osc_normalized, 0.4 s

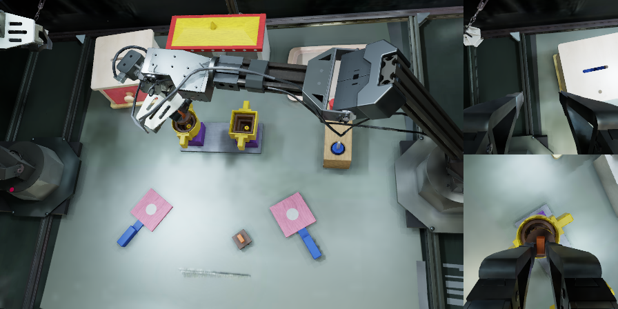R 111 78 136, 11 15 -98, 84 -55 1, 8. L 235 385 231, 43 -4 -90, -9 -100 0, 43. Camera -241 -192 854, 33 20 -92, 7 -98 -18

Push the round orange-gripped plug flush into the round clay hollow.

[0.001, -0.004, -0.009, 0.004, -0.002, -0.002, 1.00, 0.000, 0.000, 0.000, 0.000, 0.000, 0.000, -0.38]
